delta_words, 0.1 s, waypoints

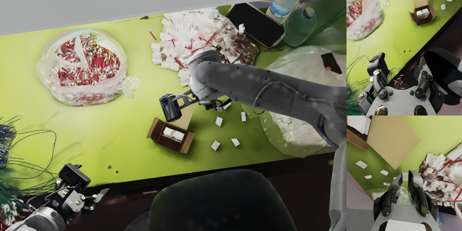R 84 1231 246, 1 100 -1, -34 1 94, 14. L -210 1176 18, 46 64 61, 80 0 -60, 82. Camera 1277, 0 99 16, 100 0 0

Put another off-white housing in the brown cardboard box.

R left 50 up 71 near 67 tipaway 1 cw 22 tipleft 1 close 14 L right 0 tipaway 0 close 1
